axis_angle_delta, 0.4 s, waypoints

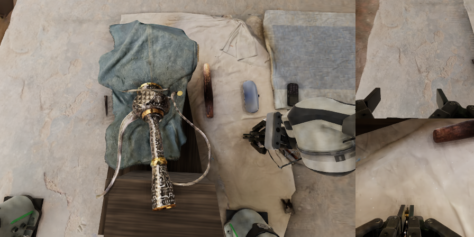R 362 -476 39, 6 48 -88, 99 -16 -2, 10. L 345 528 381, 46 -1 -89, 0 -100 1, 88. Camera 297 -196 685, 20 3 -98, 5 -100 -2

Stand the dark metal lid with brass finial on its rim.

right position: 0.9 -0.8 -1.5; rotation: -0.66 -0.71 -0.23 1.6; gripper: 5.0
